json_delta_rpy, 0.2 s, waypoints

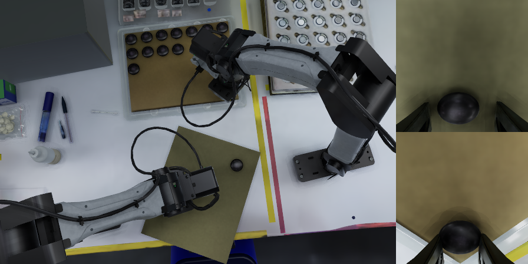R 249 -120 33, 0 0 -100, 61 -79 0, 32. L 18 77 16, 0 1 -100, -100 -7 0, 55. Camera 11 -6 870, 17 -1 -99, -24 -97 -3

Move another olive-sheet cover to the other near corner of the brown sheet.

{"right": {"position": {"x": -1.0, "y": -1.0, "z": -2.9}, "rotation": {"roll": -0.4, "pitch": 0.4, "yaw": 0.0}, "grip": 0.56}, "left": {"position": {"x": 1.1, "y": 4.6, "z": -6.6}, "rotation": {"roll": 0.0, "pitch": 0.0, "yaw": 0.1}, "grip": 0.25}}
